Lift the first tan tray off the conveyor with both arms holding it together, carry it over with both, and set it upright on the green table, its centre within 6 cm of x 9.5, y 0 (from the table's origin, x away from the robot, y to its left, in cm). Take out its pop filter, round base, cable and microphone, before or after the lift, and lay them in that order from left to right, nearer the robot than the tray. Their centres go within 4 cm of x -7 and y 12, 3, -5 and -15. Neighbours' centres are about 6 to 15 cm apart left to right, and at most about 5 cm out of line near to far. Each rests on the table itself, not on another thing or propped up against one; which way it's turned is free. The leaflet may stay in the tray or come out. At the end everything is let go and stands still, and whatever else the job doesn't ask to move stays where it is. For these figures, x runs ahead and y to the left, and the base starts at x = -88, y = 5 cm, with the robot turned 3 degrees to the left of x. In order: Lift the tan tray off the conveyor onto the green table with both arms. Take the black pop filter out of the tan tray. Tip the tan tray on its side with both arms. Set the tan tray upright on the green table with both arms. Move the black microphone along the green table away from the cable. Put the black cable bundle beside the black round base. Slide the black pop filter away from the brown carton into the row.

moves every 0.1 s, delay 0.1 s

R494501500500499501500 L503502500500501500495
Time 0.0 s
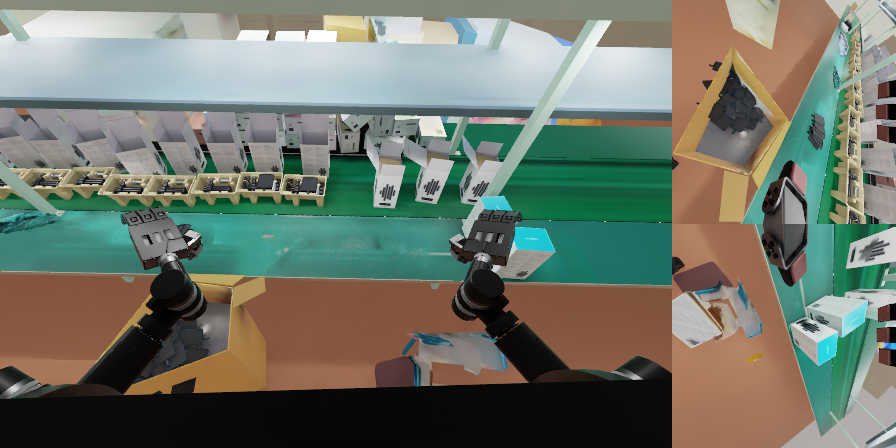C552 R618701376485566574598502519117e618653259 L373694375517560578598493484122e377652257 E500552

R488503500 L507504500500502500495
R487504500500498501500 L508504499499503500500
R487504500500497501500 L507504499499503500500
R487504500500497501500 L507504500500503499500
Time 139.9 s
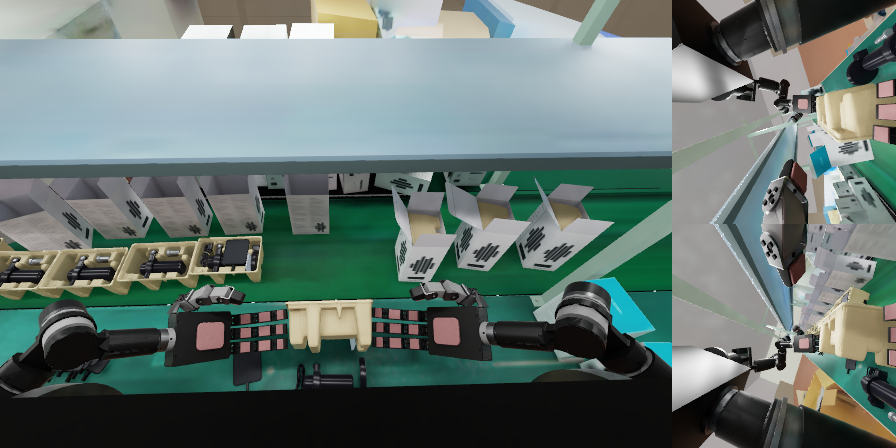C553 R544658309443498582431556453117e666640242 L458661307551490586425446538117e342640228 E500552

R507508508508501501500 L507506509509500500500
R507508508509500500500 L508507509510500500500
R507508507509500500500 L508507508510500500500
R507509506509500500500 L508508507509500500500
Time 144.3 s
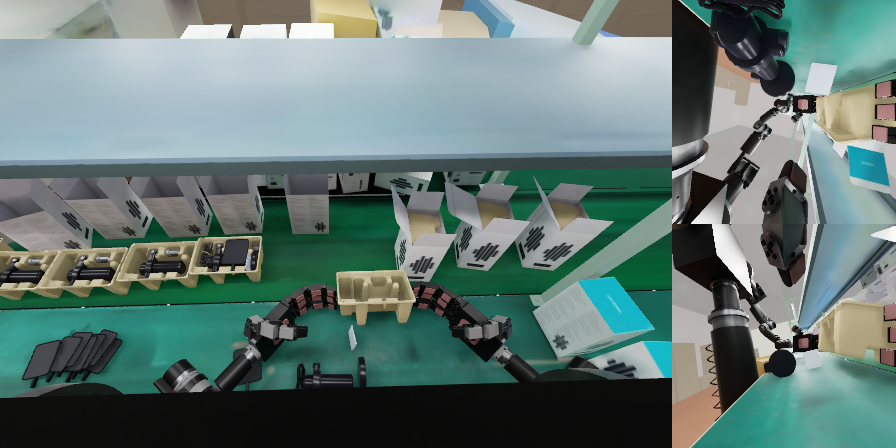C553 R577695308444427540429566522117e663643230 L490696308552423537428437472118e386655229 E500552

R500504497 L502504496
R500504497501500500500 L502504497502501500500
R500504497502499500500 L501504497
R500503497e491505497 L501503498501500500500
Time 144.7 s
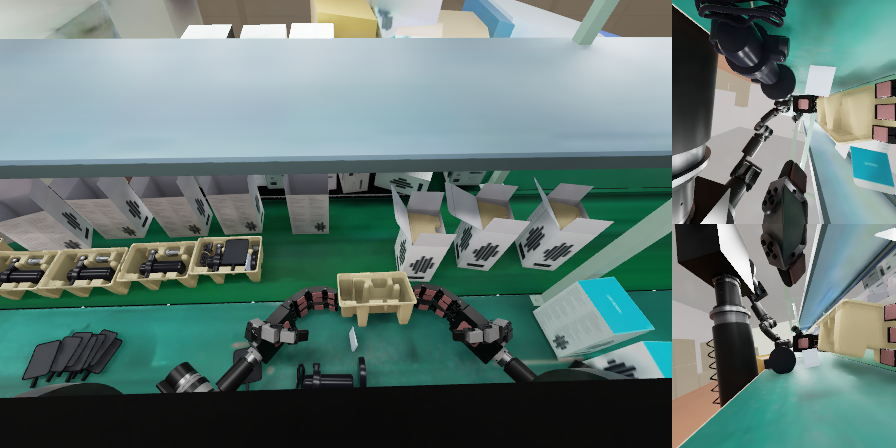C553 R577697307445426538428566524117e660645230 L491698306553422535428438470118e389655229 E500552

R500503498501500500500e491504496 L502503497502500500500e509501496
R500503498 L502502497e509501497
R499502498501500500500 L501502498
R499502498 L501502498
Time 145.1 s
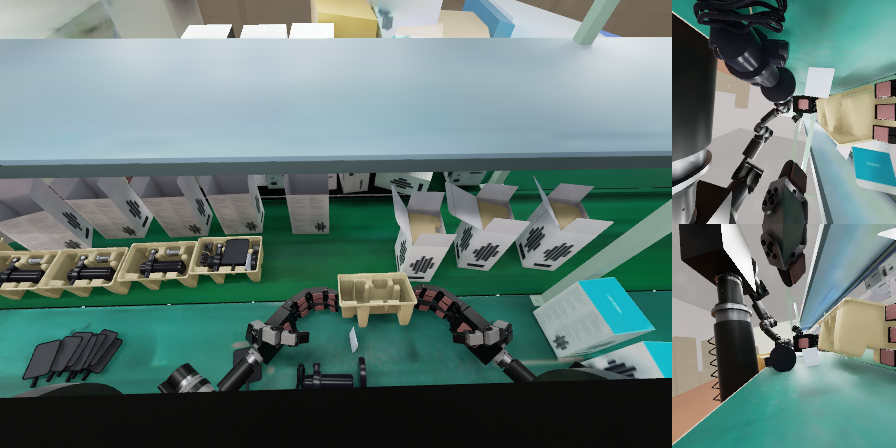C553 R578698306444425537428565525117e658646229 L491699306553422533428438469118e391655229 E500552

R500503498501500500500 L501502498501500500500
R500502498 L501503498
R499502499501500500500 L501503498501500500500
R500502499 L501502498
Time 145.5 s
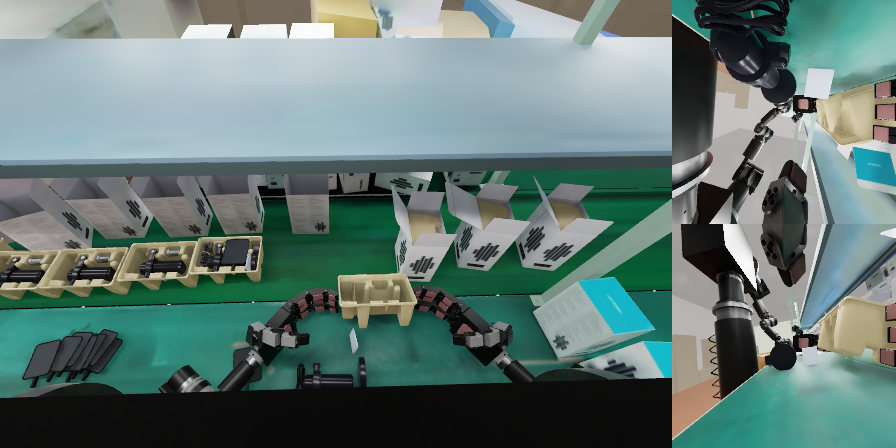C553 R578699305444425536428565526117e657646229 L491699305553421532428439468118e392655229 E500552

R500502498501500501500 L501502499501500500500
R500503498 L501502499
R499503499501500500500 L501502499501500500500
R499502499 L501502498
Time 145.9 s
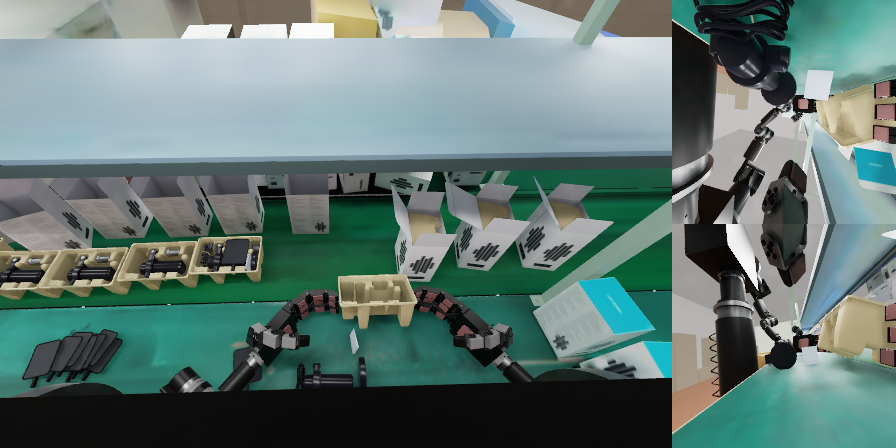C553 R578700305445424535428564527117e655647230 L492700304553421531428439467118e394655229 E500552

R500502498 L502502498501500500500
L501501499
hold
hold
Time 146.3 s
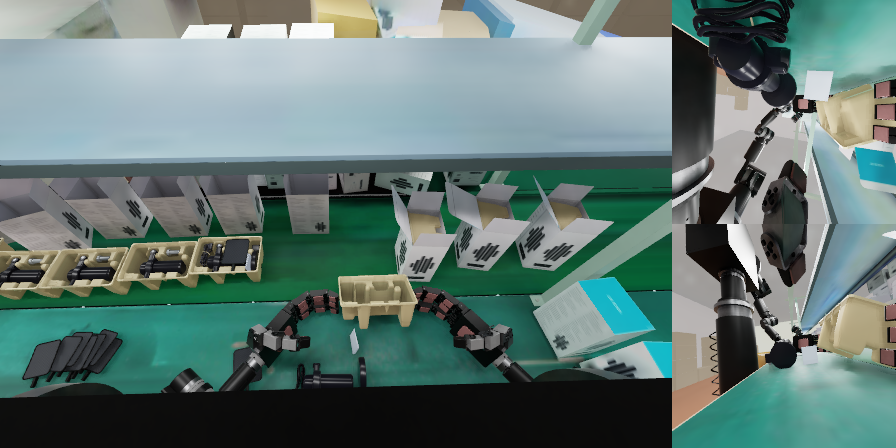C553 R578700305445424534428564527117e654648230 L492701304552421530428439466118e395655230 E500552

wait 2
R501502503 L503502503
R503504506 L505503506
R502504505 L503503505
R500504502 L502504502
R499504501 L502504501
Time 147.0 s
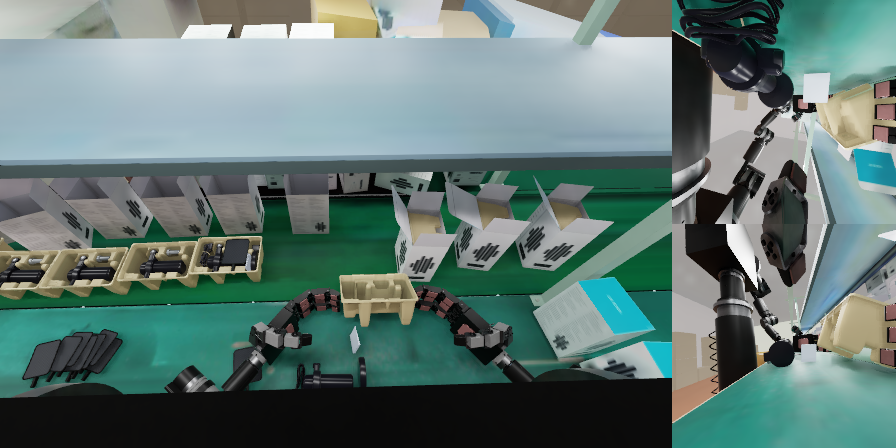C553 R579701306445424534428564527117e653648232 L493702305553421530428439466118e397655232 E500552

R499504501 L501504502
R499503499501499499500 L501504499500501501500
R499503496501499498500 L501503496500501502500
R499503495500500497500 L501502495500500503500
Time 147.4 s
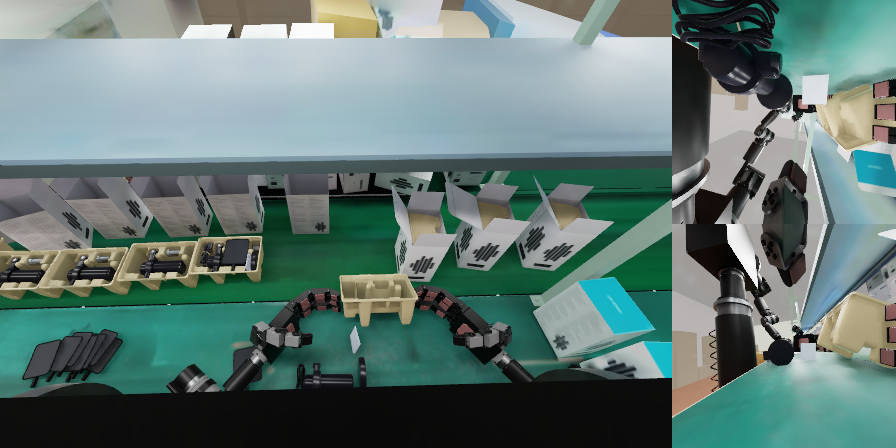C553 R579703306444424533428564527117e652649233 L493703306553421530428439467118e399655233 E500552

R499502494 L501502494
R499501494500500498500 L500502494500500502500
R499502495 L501502495
R500502497 L500501497
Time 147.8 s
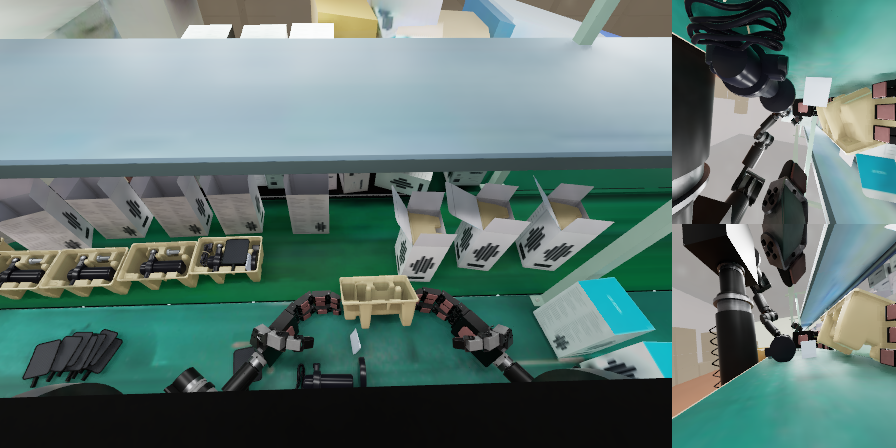C553 R579703304442426533431567528117e654648231 L494703304556423530430437467118e396655230 E500552

R499502498500500498500 L500502497500500502500
R499502496 L501502496
R500501496 L500501497
R501501498 L499501499
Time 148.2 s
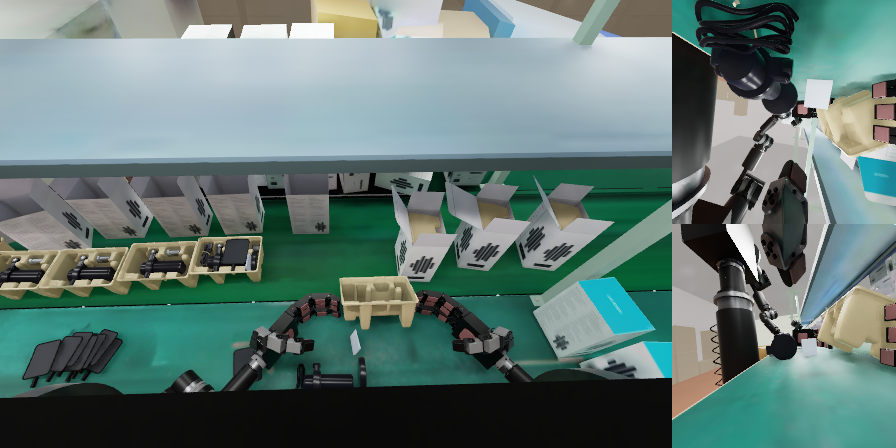C553 R579704303440427533432568528117e655647229 L494704302557424530432435467118e395655228 E500552

R502501499 L498501499
R502500499 L497500499
R502500499 L497500499
hold
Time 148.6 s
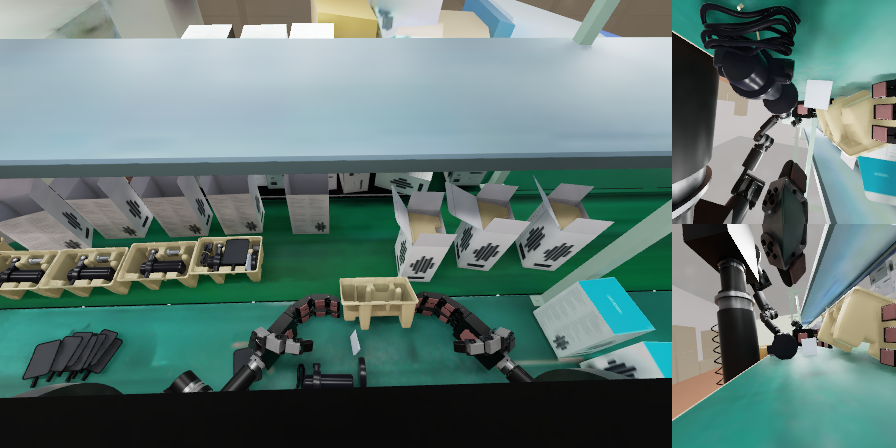C553 R580704303440427533432568528117e656647229 L493704302557424530432435467118e394655228 E500552

R501500500
R502500500 L499500499
R502500500 L498500499
R502500500 L497500500
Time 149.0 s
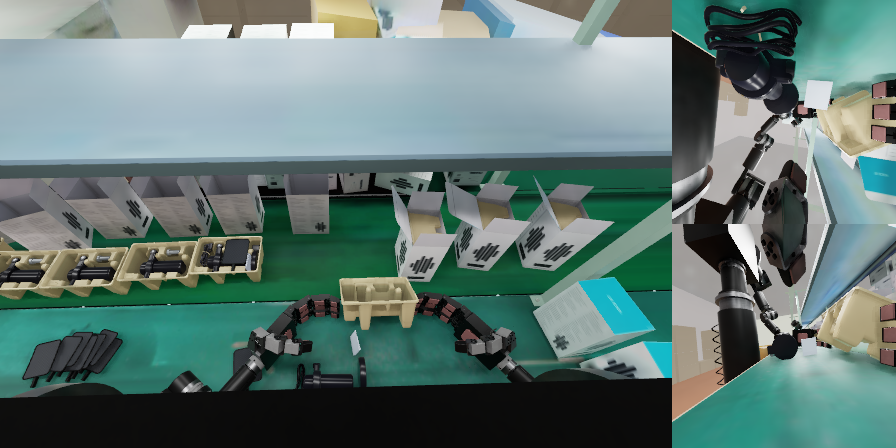C553 R580703303440427533432568528117e656647229 L493704302557424530432435467118e394655227 E500552

L497500500
R502500499 L498500500
R502500499 L498500500
R502500500 L497500500
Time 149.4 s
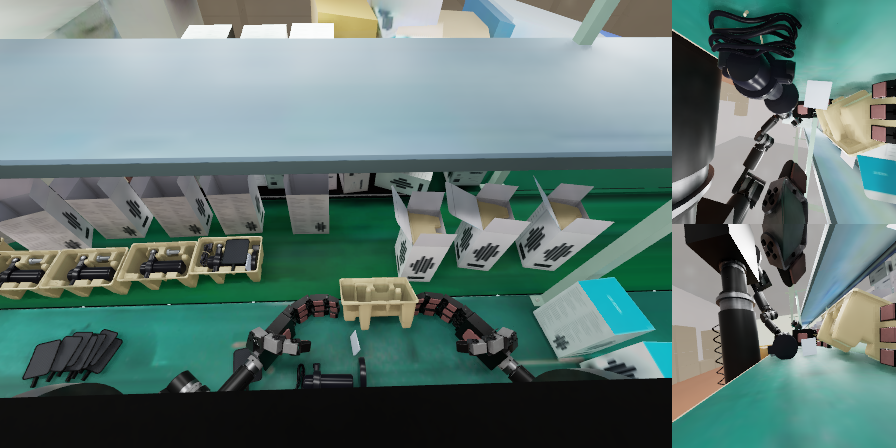C553 R581703303440427533432568528117e657647229 L492703302557424530432435467118e393655227 E500552

R502500500 L497500500
R502500500
hold
hold
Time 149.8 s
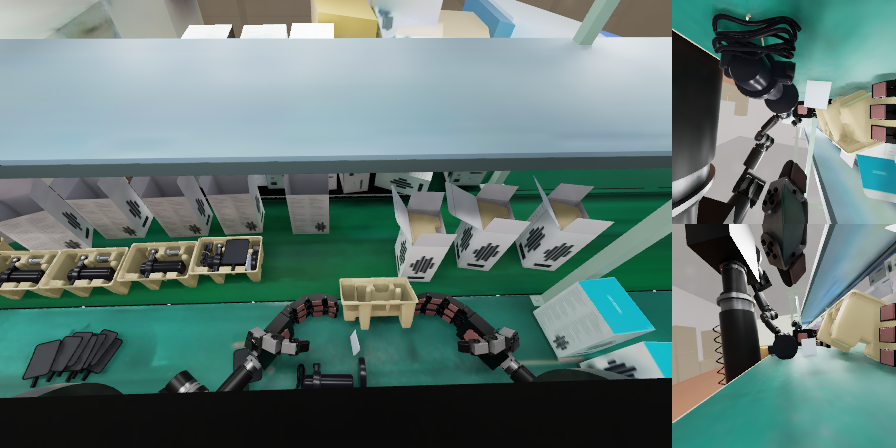C553 R582703302440427533432568528117e658646229 L491703302557424530432435467118e391655227 E500552

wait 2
R502497502498500499500 L498497502498500501500
R505493505495500500500 L496493504496500501500
R505483512489499501500 L496484510490500499500
R504475518484498501500 L499476516484499498500
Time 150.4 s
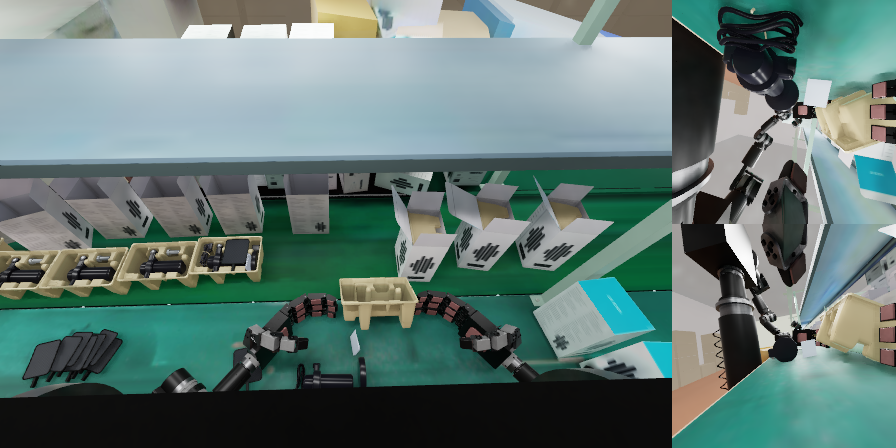C553 R583700305440430538432570522117e663643228 L490701304558426535432433471118e387655225 E500552

R504472520484498502500 L500473518483499498500
R504473522484499502500 L500473519483499498500
R502474524483498501500 L501473521484500499500
R502475525483498501500 L502474523483500498500
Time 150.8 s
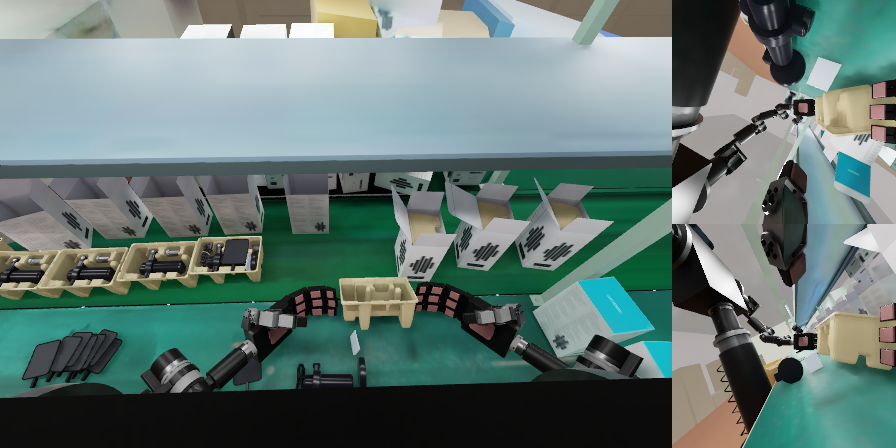C553 R584690313442439554430571504117e678633232 L490691310555435553430430487118e376654225 E500552

R500486514492499500500e517481523 L502485513491500499500
R498497503 L502496503
R498501500 L502500500
R498500500 L502500500
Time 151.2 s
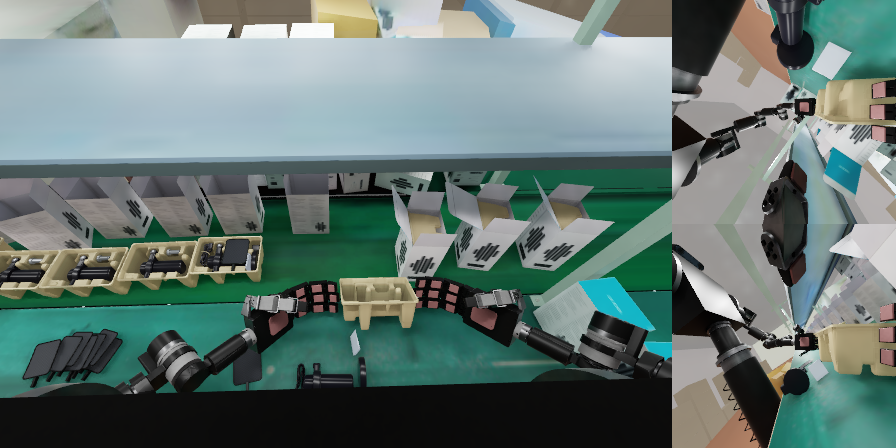C553 R584683320441447561430571492117e686624243 L490684316553443562428430497118e372653231 E500552

R498500500 L502500500
R497500500 L502500500
R497500500 L502501500
R498500500 L502501500
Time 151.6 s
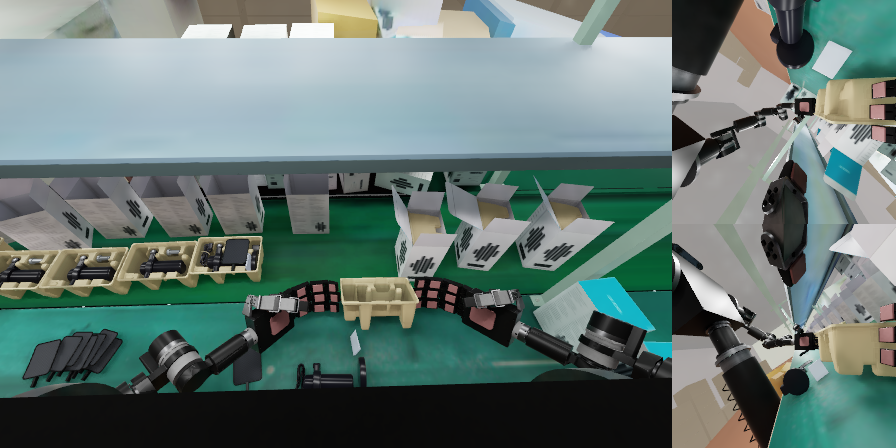C553 R583684320441448561430571492117e686624243 L491684316553443562428430497118e373653231 E500552

R498500500 L503500500
R497501500 L503500500
R497500500 L502500500
R498500500 L502500500
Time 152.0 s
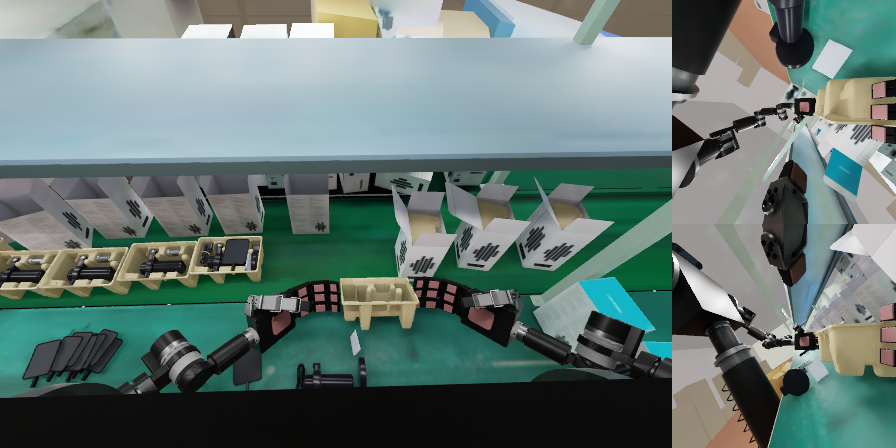C553 R582684320441448561430571492117e686625243 L492684316553443562429430497117e374653231 E500552

hold
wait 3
R499500497502500500500 L501500497502500500500
R499500495504500500500 L501500495504500500500
R500503494506500500500 L500504494506500500500
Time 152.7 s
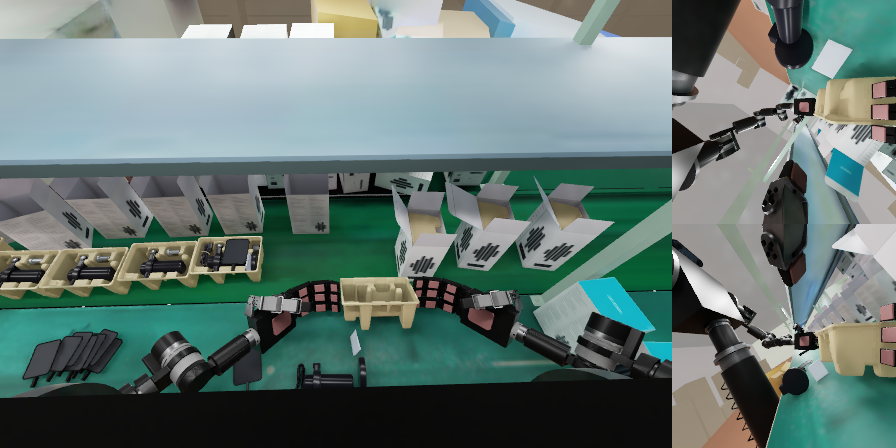C553 R582684319441447560430571494117e685625242 L493684316554442561429430496117e375654230 E500552

R500507493508500500500 L500507494508500500500
R500508493508500501500 L501508493508500500500
R501508494508500501500 L501508493508500500500
R500509493508500500500 L501509492508500500500
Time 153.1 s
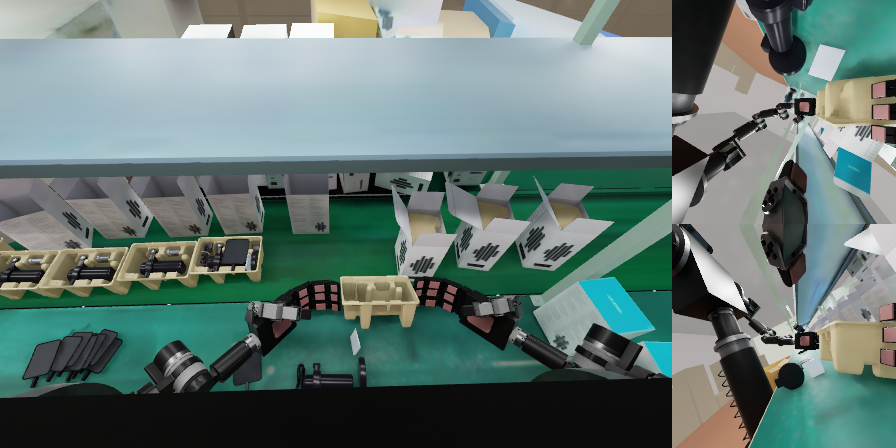C553 R582686316441439552430571503117e679632235 L493687313554434553429431487118e378654227 E500552

R499510491507501500500 L501509490508500500500
R499509491506501501500 L501508491506500500500
R500509492506500501500 L501508492506500500500
R500509491507500500500 L500510490507500500500
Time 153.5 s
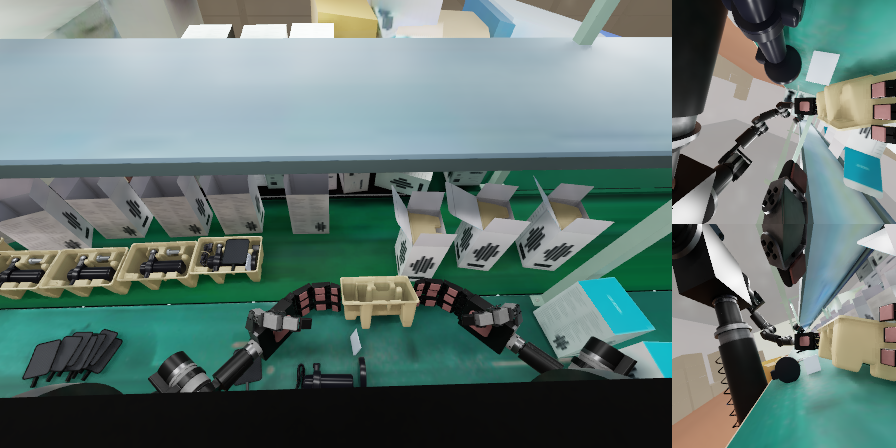C553 R582689312441433545429569511117e672637231 L493690309554429545429433479118e382655224 E500552

R499509492506500500500 L500510491506500500500
R499509492506500500500 L501509492507500500500
R500509491507500500500 L501509491507500500500
R500509491506500500500 L501509491506500500500
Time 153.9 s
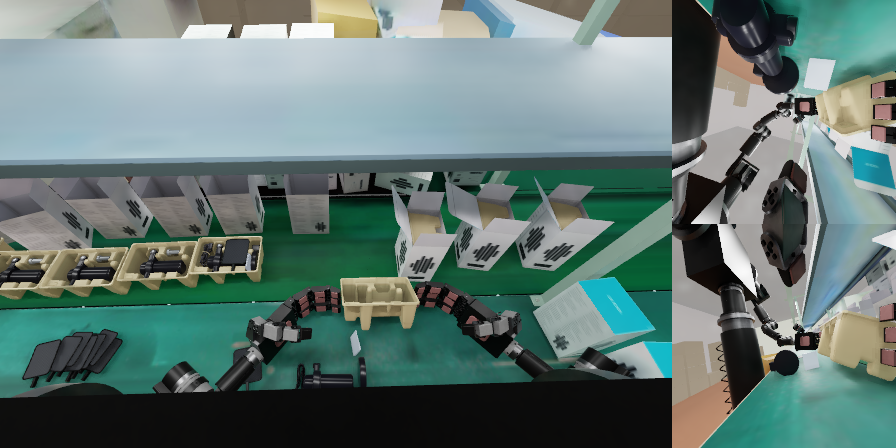C553 R582693308441428537429568519117e666641229 L493694305554424537429436471118e387655224 E500552

R500505496 L500506495
R499505497502500500500e489506498 L501505497502500500500
R499508495504500500500e485508500 L500507495504500500500
R499506497503501501500 L501506496503500500500
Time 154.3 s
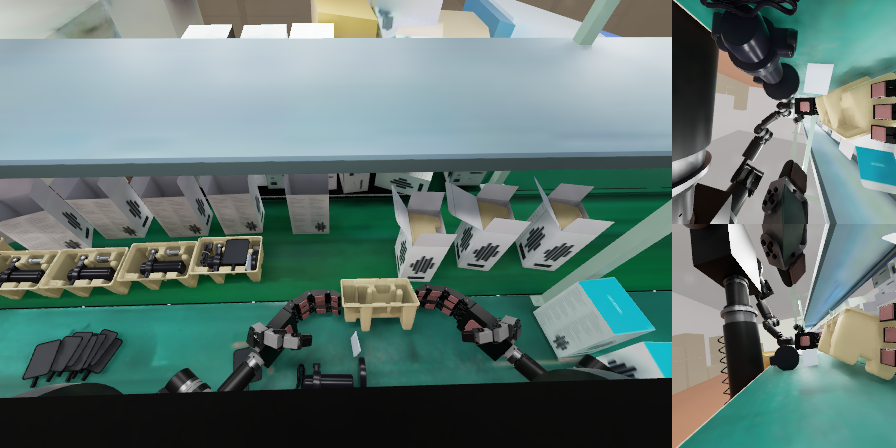C553 R582696306441426532429566523117e661644229 L493696303554422532429437467118e391655224 E500552

R499505497502500500500 L501505497503500500500
R500506496503500500500 L500506496503500500500
R500506496503500500500 L501506496503500500500
R499504498 L501504498
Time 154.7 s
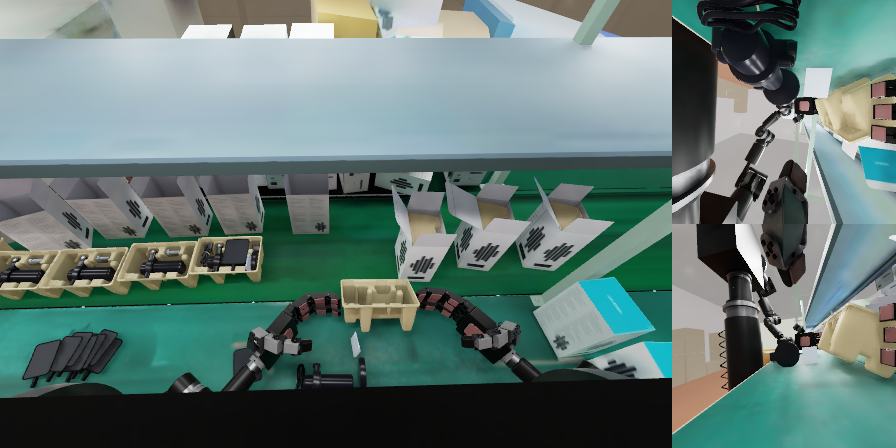C553 R583698304442424530428565525117e658646230 L493699301554421529429439465118e394655225 E500552

R499503498502500500500 L501503499501500501500
R500504498503500500500 L500504497502500501500
R500504498 L500504497503500500500
R499504498502500500500 L501504498
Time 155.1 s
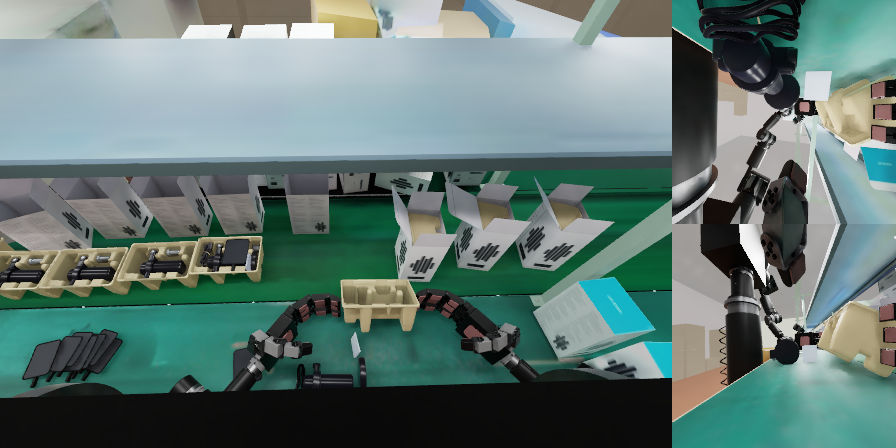C553 R583700303442423527428564528117e655647231 L493700300555421527430439463118e396655226 E500552

R499504498 L501503498501500500500
R500502500 L499502499
R501501500
R502501500 L498500500
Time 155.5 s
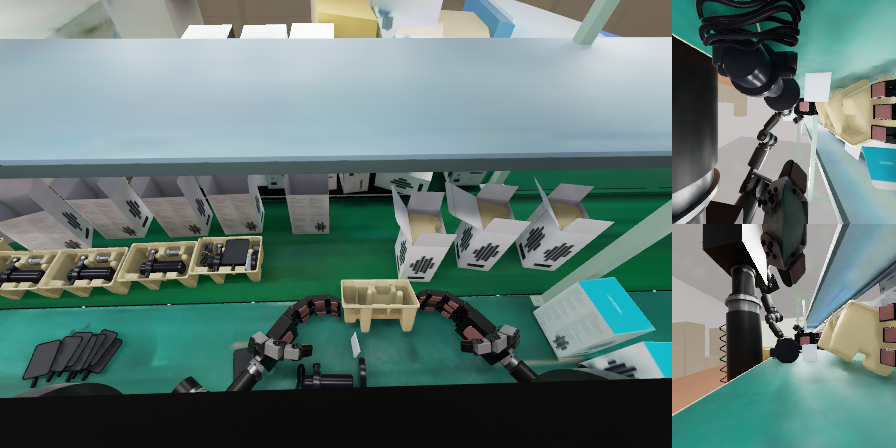C553 R583701302442423526428563529117e653648232 L493701299554420525430440461118e398655227 E500552

R502500500 L498500500
R502500500 L498500500
R503500500 L498500500
R503500500 L497500500
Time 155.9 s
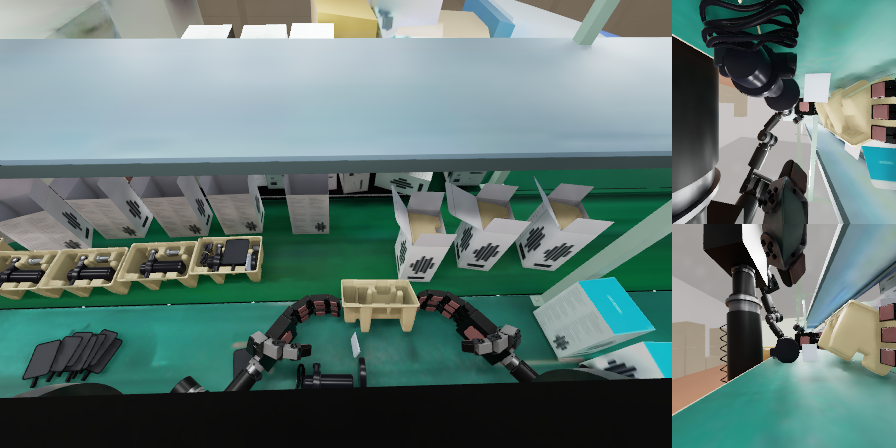C553 R583701302442423525428563529117e653648232 L493701299555420525430440461118e397655227 E500552

R502500500 L497500500
R502500500 L498500500
hold
R501500500 L499500500
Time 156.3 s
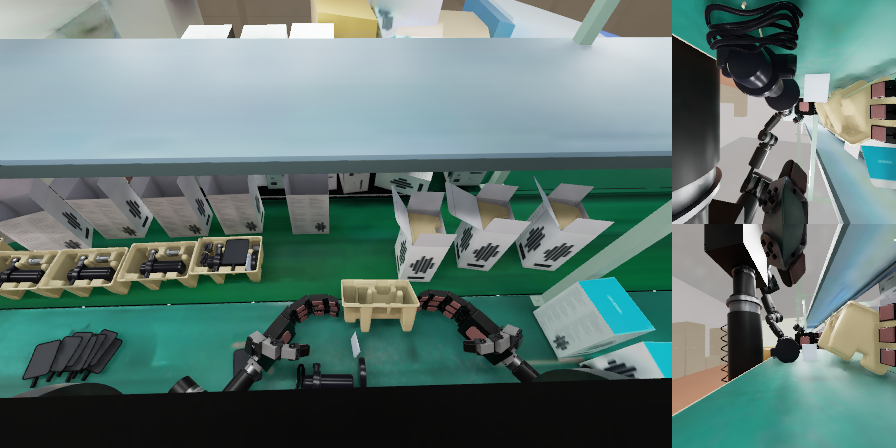C553 R584700302442423525428563529117e653648232 L492701299555420525430440461118e396655227 E500552

R502499500 L498499500
R503499500 L497499500
R503500500 L497500500
R502500500 L498500500
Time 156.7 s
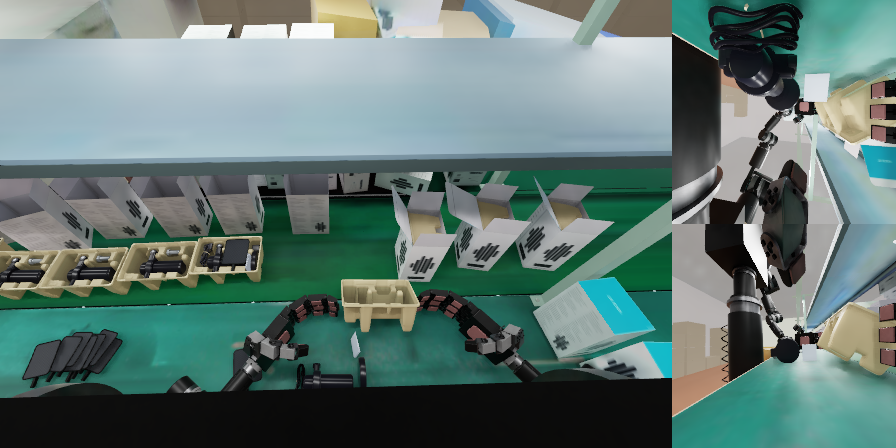C553 R585700302442423525428563529117e654648232 L491701299555420525430440461118e395655226 E500552

hold
hold
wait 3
R502497502498500500500 L498497502498500500500
R503495503496500500500 L497494504496500500500
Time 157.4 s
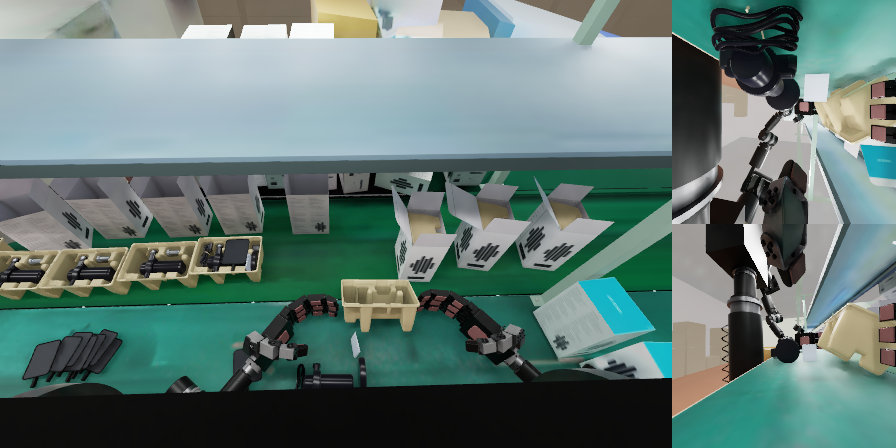C553 R586700303442423526428564528117e655647232 L490700299555420525430440462118e394655226 E500552

R502492504493500500500 L498491506493501500500
R500489507491501500500 L499489508491501500500
R500488506491500500500 L499489508491500500500
R500488506490500500500 L500489509490500500500
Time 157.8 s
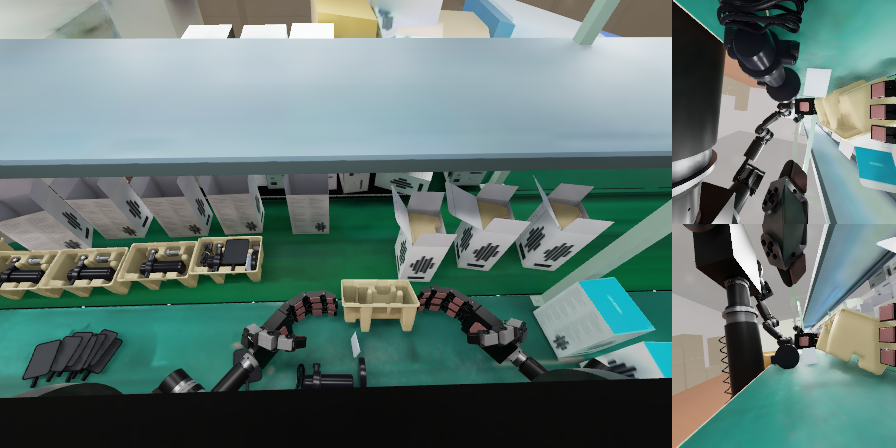C553 R586696306442427536429567521117e663643228 L490696303554423534429436470118e386655223 E500552

R499489508490500500500 L501488509490501500500
R499489508491500500500 L500488510491501500500
R499489509491500499500 L500488511491500500500
R498489509490500500500 L501489511490500501500
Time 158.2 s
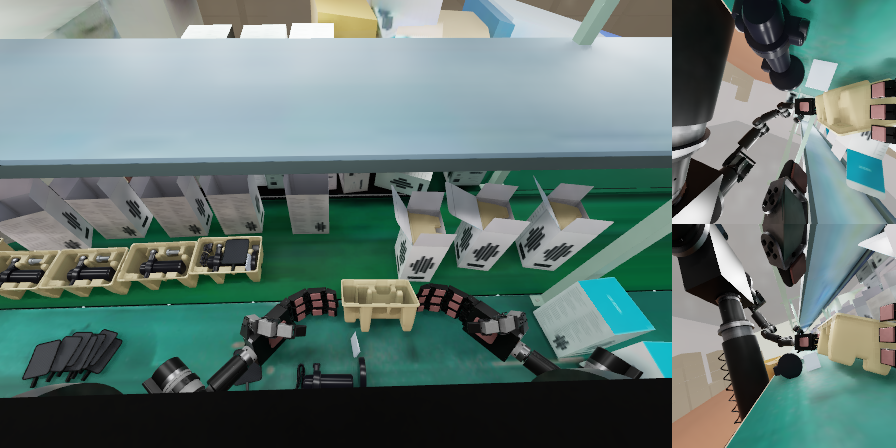C553 R585691310442433547429569511117e673637227 L490691307554430546429432481118e379654224 E500552

R499490509490500500500 L501489512490501500500
R499490510491500499500 L501489513491501500500
R498490511491500499500 L502490513491500500500
R498490511490500500500 L502490513490500500500
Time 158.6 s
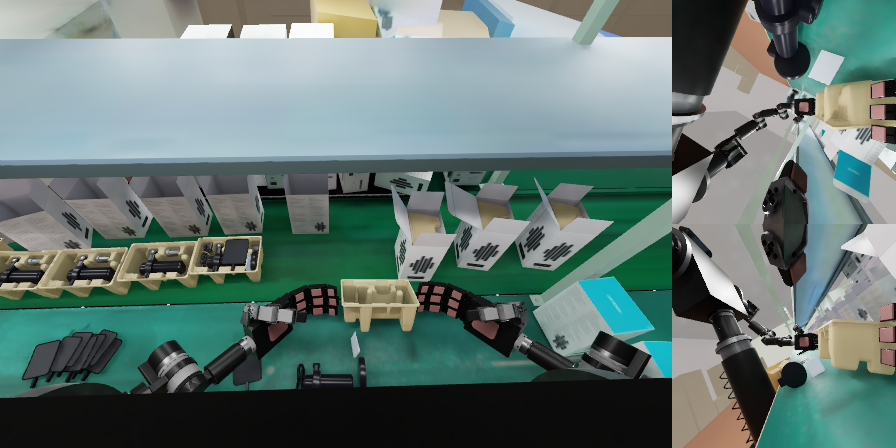C553 R585686314442442558429571500117e681630232 L490687312554438556429430492118e373653228 E500552

R498494506495499500500 L502494507495501500500
R498499502 L502498501
R498500500 L502500500
R498500500 L502500500
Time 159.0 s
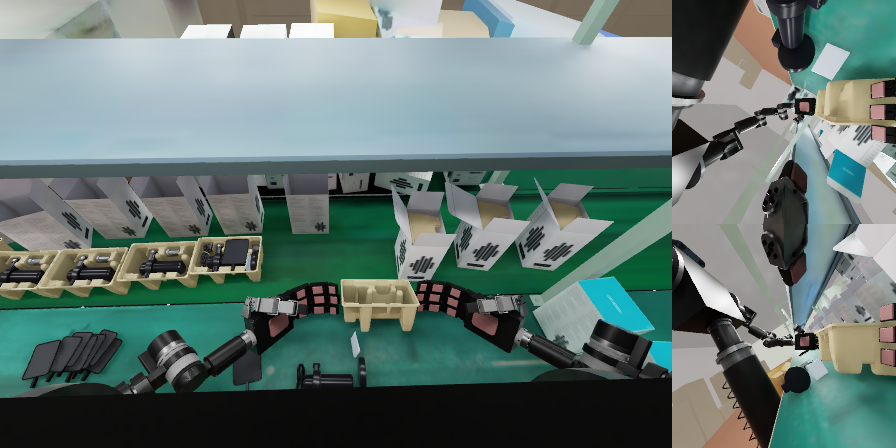C553 R584684317442446561429571495117e685626237 L491685315554441560428430497118e371653232 E500552

R498500500 L502500500
R497500500 L502500500
R497501500 L502500500
R497500500 L503500500
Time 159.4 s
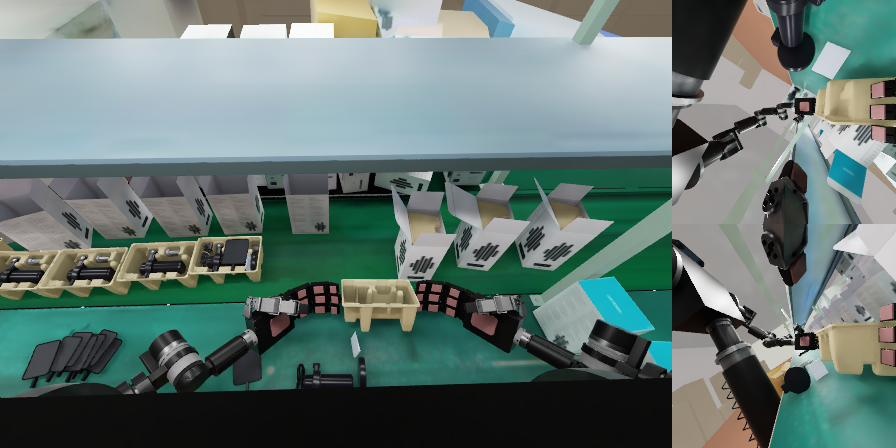C553 R583684317442447561429571495117e685626237 L491685315554441560428430497118e372653232 E500552

R498500500 L503500500
R498500499 L503500500
R497500500 L502501500
R497500500 L502500500
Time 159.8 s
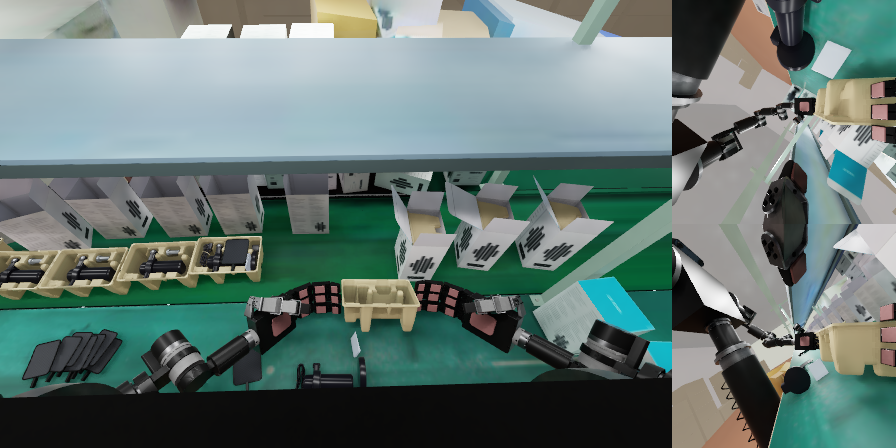C553 R582684317442447561430571495117e685626237 L492685315554441560428430497117e373653232 E500552

R498500500
hold
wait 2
R499498499 L501498499
R499496499 L501496499
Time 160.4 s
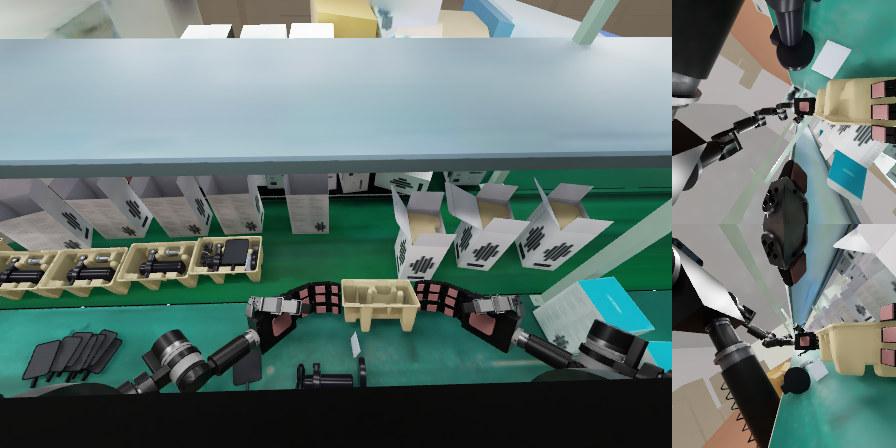C553 R582684317442447561430571495117e685626237 L493685315554442560428430497117e373653232 E500552

R499493501 L500493501
R500490502 L500490502
R499494501504500500500 L499494500504499500500
R497499501508499500500 L498499497508499500500
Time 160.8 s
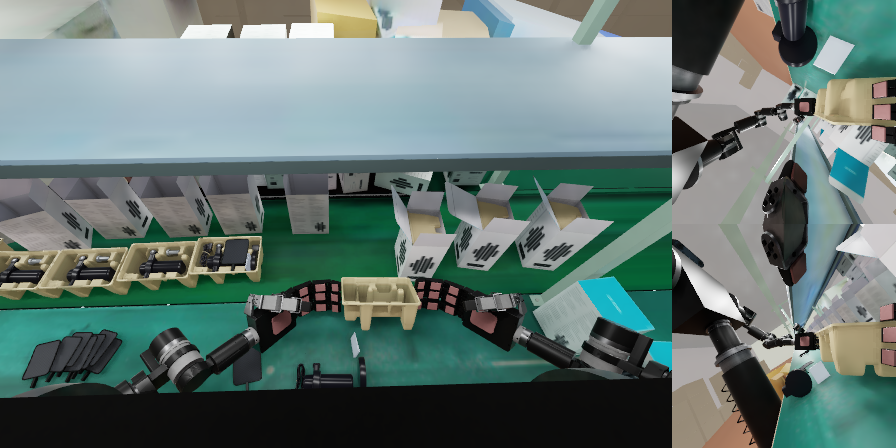C553 R582681317442446560430571496117e685626237 L493682315554441559429430496118e373653231 E500552

R496502501508499500500e489512497 L497502496508499500500
R496502501508499500500 L497502497508498500500
R498506497508500501500 L498506495508499500500
R497510493508500500500 L498510492508500500500
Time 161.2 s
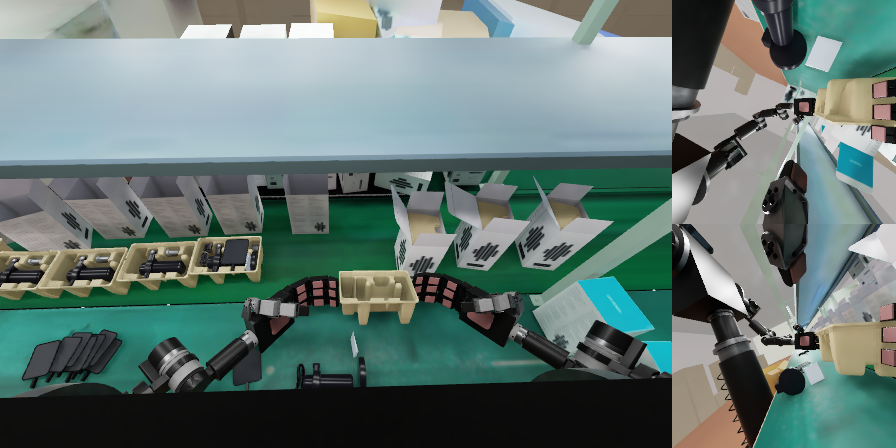C553 R580681317441439553430571503117e681630235 L492682314554434553429431486118e376654226 E500552

R498512492507500500500 L498512492508500500500
R499509495506500501500 L499509494506500500500
R498509494506501501500 L500509493506500500500
R498511493508501500500 L499511492508500500500
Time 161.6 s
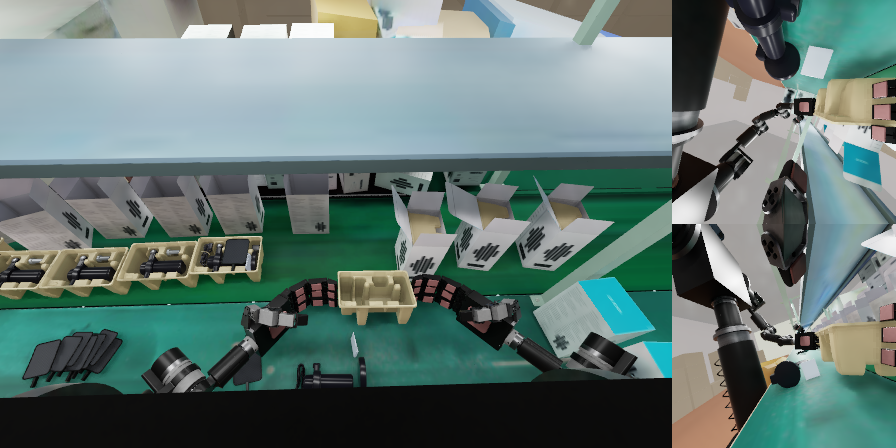C553 R580685314441433545429570511117e674636231 L491686311554429545429433478118e379654224 E500552

R498511492507500500500 L498511493507500500500
R498509494505500500500 L499508494506500500500
R499508496504500500500 L500508495505500500500
R499509496504500500500 L500509496503500500500
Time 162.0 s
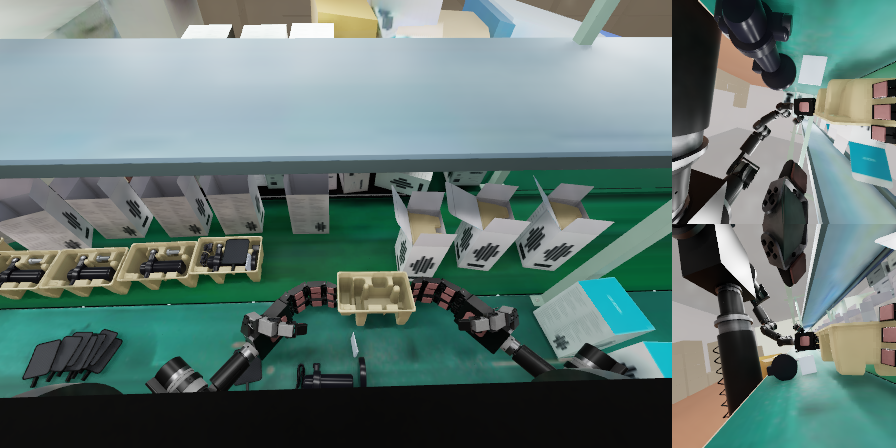C553 R579690311441428537429568519117e667641229 L490690307554424536430435470118e384655223 E500552

R499509496504500501500 L500508496503500500500
R499507497 L500507496503500500500
R499507497502500500500 L501507497502500500500
R499506497503500500500 L501506498503500500500
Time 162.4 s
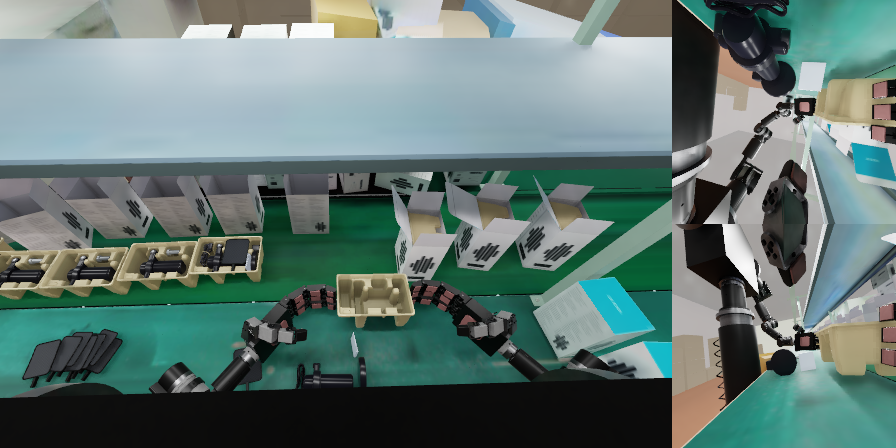C553 R579693309442426533428566522117e662644230 L490694306554423533430437467118e387655223 E500552

R499505498502500500500 L500505498
R499505498502500500500 L500504498502500500500
R500505498 L501504498
R500504498502500500500 L501504498502500500500
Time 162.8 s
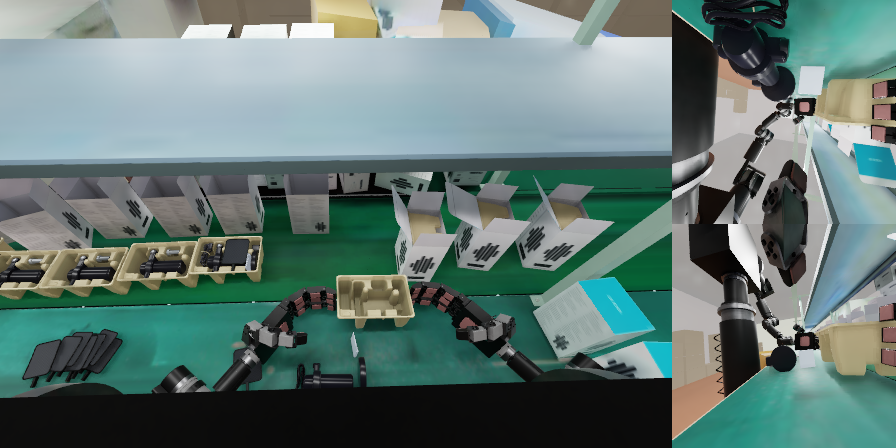C553 R579695308442425531428565525117e659645231 L490696304555422530430438465118e390655224 E500552

R499503498 L500503498
R499503499 L501502499
R500503499501500500500 L501503499501500500500
R499502498 L500503499
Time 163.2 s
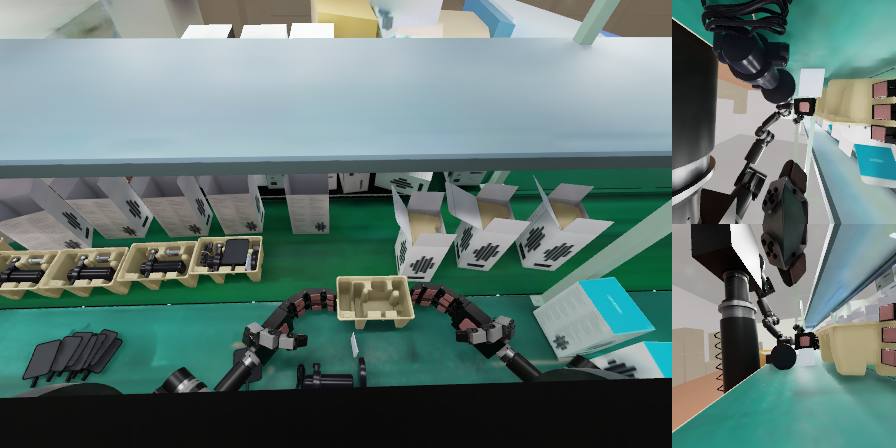C553 R579697307442424529428565526117e657646231 L490697304555421529430438464118e391655225 E500552

R499502498501500500500 L500502499501500500500
R500503499 L501502499
R499503500501500500500 L501502499501500500500
R499502499 L500502499
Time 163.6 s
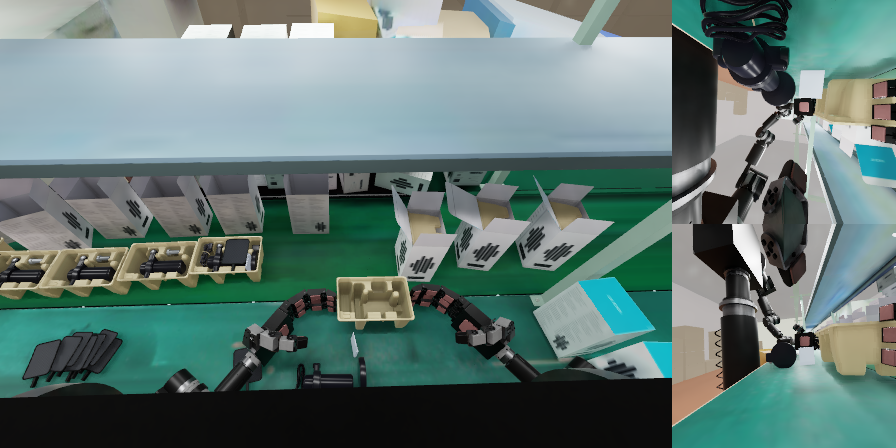C553 R579698306442424528428564527117e656647232 L490698303555421527430439463118e393655225 E500552

R500502499501500500500 L500502499501500500500
R500502499 L501502499
R499502499501500500500 L501502500501500500500
R499502499 L500502500
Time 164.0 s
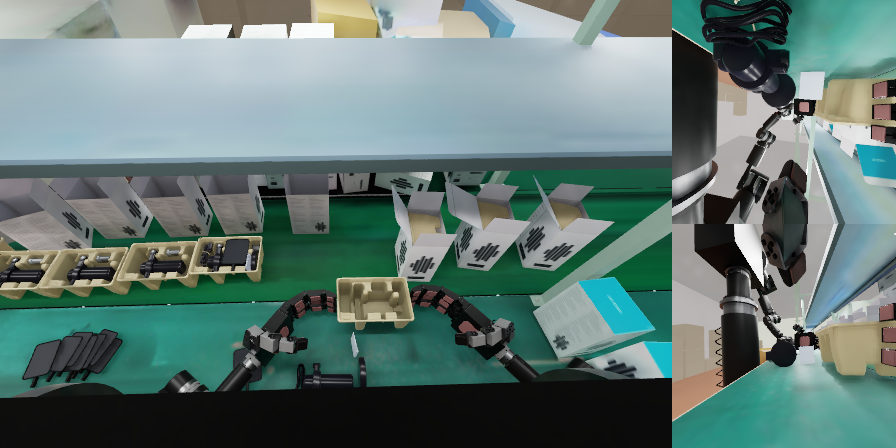C553 R579698306442423527428564528117e654647232 L490699303555421526430439462118e394655226 E500552

R499503499 L500502499501501500500
R499503499501500500500 L501502499
R500502499 L501502499501500500500
hold
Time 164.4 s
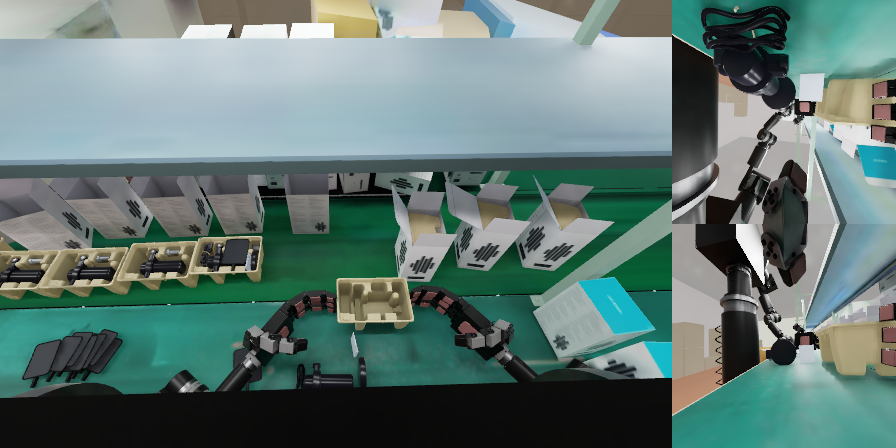C553 R579699305442423526429564529117e653648233 L490700302555420525430440462118e395655227 E500552

hold
hold
hold
R499502498501500500500 L500501498
R499503496 L500503497501500500500
